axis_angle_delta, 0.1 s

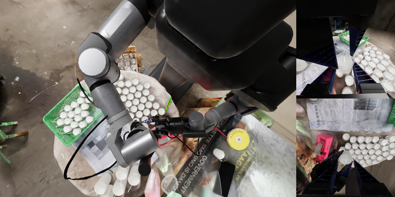R 367 45 227, 0 0 -100, -3 -100 0, 51. L 371 42 202, 68 -68 -27, -70 -71 0, 47. Camera 277 -3 869, -7 -6 -100, -65 76 0

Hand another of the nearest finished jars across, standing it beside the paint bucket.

right position: 0.0 0.0 0.0; rotation: -0.49 0.49 -0.72 0.1; gripper: 1.5
left position: 0.1 -0.1 0.2; rotation: 0.06 -0.98 -0.17 0.5; gripper: 0.3
